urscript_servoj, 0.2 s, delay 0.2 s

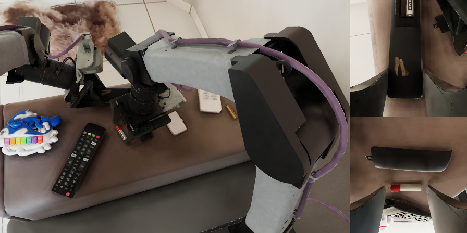R joints 24 114 75 -49 -6 99, 313 -31 18, -2 10 -99, -96 -26 0, 58. L joints -12 138 102 -51 61 86, 421 5 19, -16 -86 -49, -98 18 0, 46. Camera 68 5 578, 39 -26 -88, -30 -94 15
servoj([0.4264, 1.9959, 1.3092, -0.8623, -0.1016, 1.7288]) # right
rq_move(84) # right
servoj([-0.2146, 2.4106, 1.7839, -0.8851, 1.0580, 1.5062]) # left
rq_move(119) # left

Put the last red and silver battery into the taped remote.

rq_move(168) # right
servoj([-0.2168, 2.4191, 1.8016, -0.9069, 1.0337, 1.5174]) # left
rq_move(167) # left
